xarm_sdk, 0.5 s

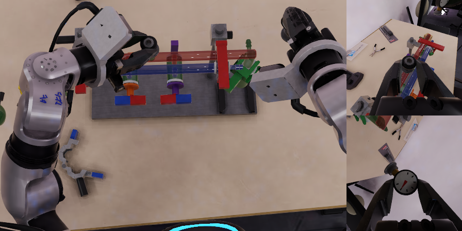R 386 -170 320, 86 6 -50, 38 58 72, 42. L 384 51 281, 43 -77 -47, -87 -49 -1, 25. Camera 82 29 927, 28 -2 -96, -6 -100 0
right.set_servo_cartesian([386.3, -169.7, 319.9, 124.9, 28.6, 112.2])
right.set_gripper_position(433)
left.set_servo_cartesian([383.7, 51.1, 281.3, -178.8, -61.8, -62.0])
left.set_gripper_position(263)

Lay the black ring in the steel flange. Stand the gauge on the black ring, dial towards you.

right.set_servo_cartesian([386.4, -169.7, 319.9, 125.0, 28.6, 112.3])
right.set_gripper_position(0)
left.set_servo_cartesian([385.9, 51.4, 270.2, -178.6, -62.0, -62.2])
left.set_gripper_position(0)
